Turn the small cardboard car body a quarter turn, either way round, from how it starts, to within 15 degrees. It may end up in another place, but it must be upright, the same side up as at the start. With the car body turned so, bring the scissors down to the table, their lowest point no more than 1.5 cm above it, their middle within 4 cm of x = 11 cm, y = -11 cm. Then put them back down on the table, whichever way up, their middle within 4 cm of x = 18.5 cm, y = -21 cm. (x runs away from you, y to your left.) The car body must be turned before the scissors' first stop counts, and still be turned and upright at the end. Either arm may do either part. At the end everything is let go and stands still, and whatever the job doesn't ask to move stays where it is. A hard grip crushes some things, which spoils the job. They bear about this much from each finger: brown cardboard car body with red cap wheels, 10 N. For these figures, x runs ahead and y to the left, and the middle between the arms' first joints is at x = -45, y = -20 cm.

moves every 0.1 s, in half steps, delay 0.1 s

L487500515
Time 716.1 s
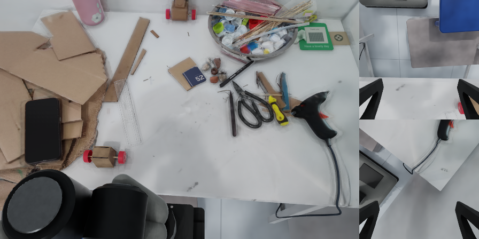C562 R577576269500596530581483556090e601484190 L489617258499600498400499506089e426558204

L478502530
L450504562500498498492
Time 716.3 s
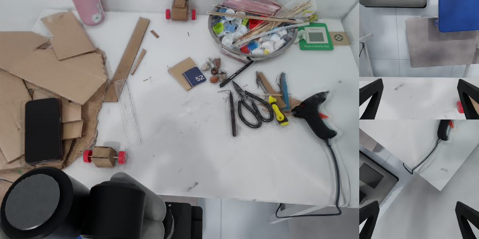C562 R577576269500596530581483556090e601484190 L487617259498600498400498506089e426558204

L436504585502500498492e513480537
L421506600502498498488e520478549
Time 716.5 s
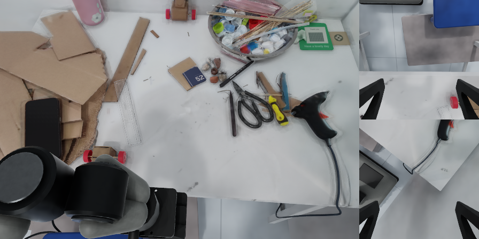C562 R577576269500596530581483556090e601484190 L481618266498600498400499506083e427557207

L422498608506500498492
L424498610506498498488
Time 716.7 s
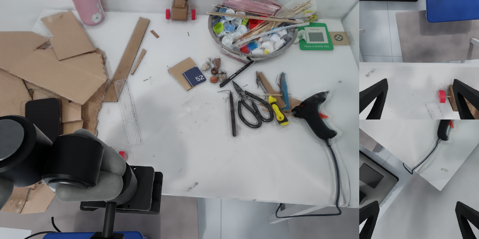C562 R577576269500596530581483556090e601484190 L472618275498600498400498506075e429555211

L433504601504500496493
L442506589502500498489e556500574
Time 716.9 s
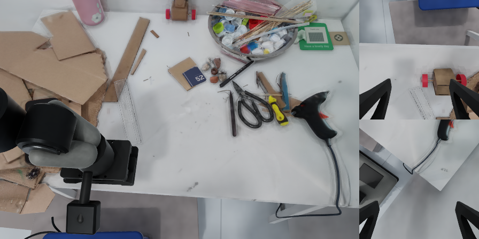C562 R577576269500596530581483556090e601484190 L462619286499600499400499505067e433556217

L454506580502500498493e554472572
L476516560
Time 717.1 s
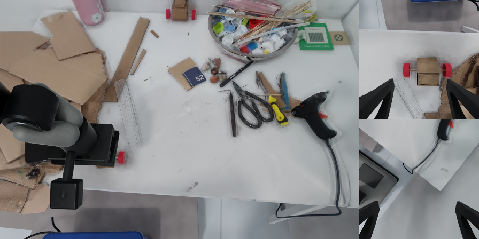C562 R577576269500596530581483556090e601484190 L454620294498600500400498504060e438556224

L489532543
L505540518
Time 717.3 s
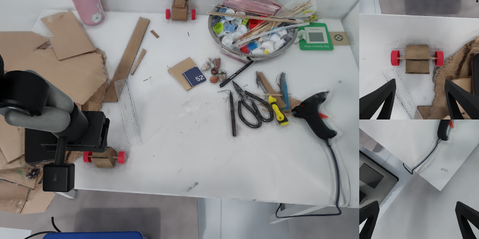C562 R577576269500596530581483556090e601484190 L450621300499600502400498504058e441553229

L516538501
L516522497
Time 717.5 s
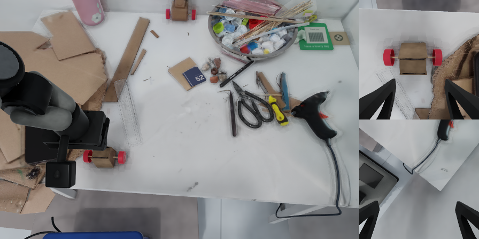C562 R577576269500596530581483556090e601484190 L450625301499600501400498504058e443555230

L510512497e500496500
L510506499e500492502
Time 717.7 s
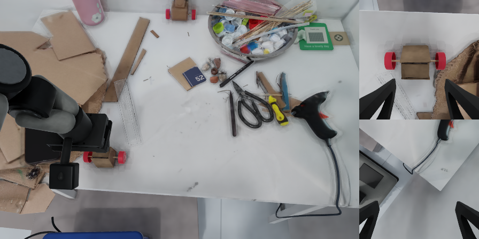C562 R577576269500596530581483556090e601484190 L451626301500600500400500505058e444556231

L504504502
L498502502
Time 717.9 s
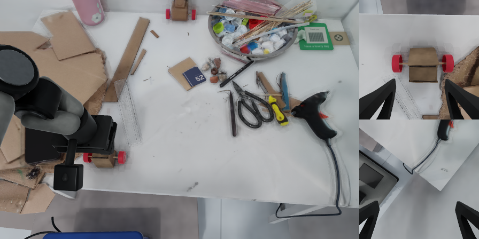C562 R577576269500596530581483556090e601484190 L453627300501600499400501506058e444555231

hold
hold
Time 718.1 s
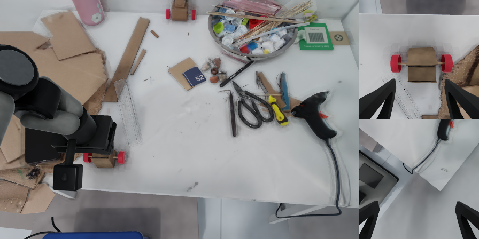C562 R577576269500596530581483556090e601484190 L453627300500600500400500506058e444555231

hold
hold
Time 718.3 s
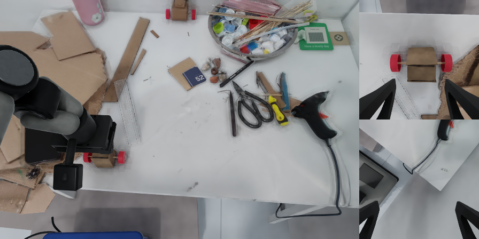C562 R577576269500596530581483556090e601484190 L452627301500600500400500506058e444555231

hold
L500510502
L498520502
L498530498500498500495
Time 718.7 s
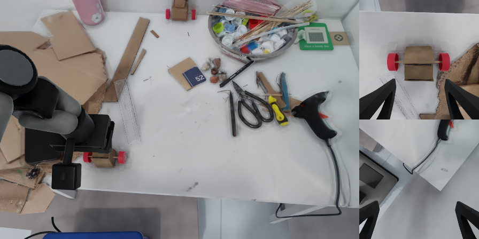C562 R577576269500596530581483556090e601484190 L451627301499600501400499505058e444556231

L510538493498500498495e506498504
L506536494e506488506
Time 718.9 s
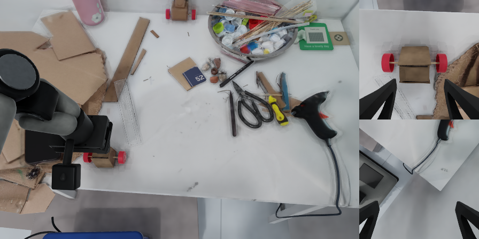C562 R577576269500596530581483556090e601484190 L451630301500600501400500504055e445557231

L500524498
L496510506502500502486
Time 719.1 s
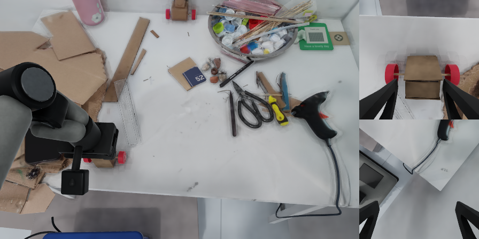C562 R577576269500596530581483556090e601484190 L452634300501600499400501505053e445556231

L502510502500500500486
L504508500500500498487e505486508
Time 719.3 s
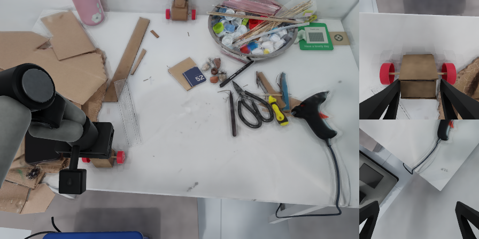C562 R577576269500596530581483556090e601484190 L451635301500600500400500504043e445556231

L504506500500502500495e505484508
hold
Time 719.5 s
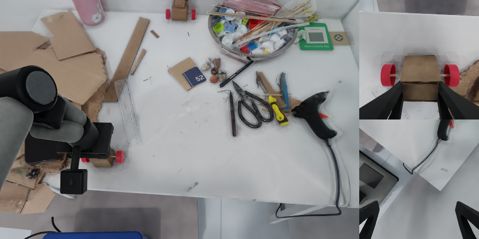C562 R577576269500596530581483556090e601484190 L451636301500600500400500504036e446555232

hold
hold
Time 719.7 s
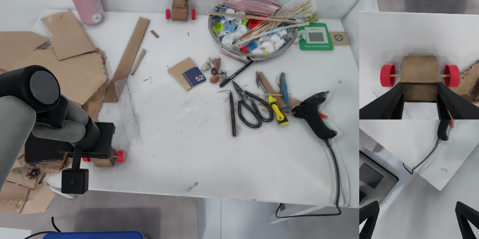C562 R577576269500596530581483556090e601484190 L452635301500600500400500505035e446554232

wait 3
L502488500
L502476500
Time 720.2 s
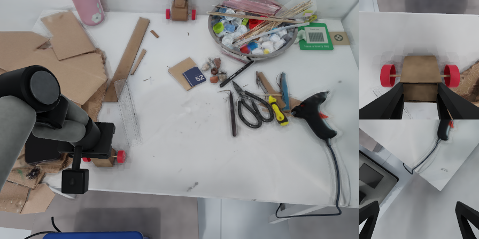C562 R577576269500596530581483556090e601484190 L452635301501600500400501505035e446554232

L496478500
L492488501e498484502
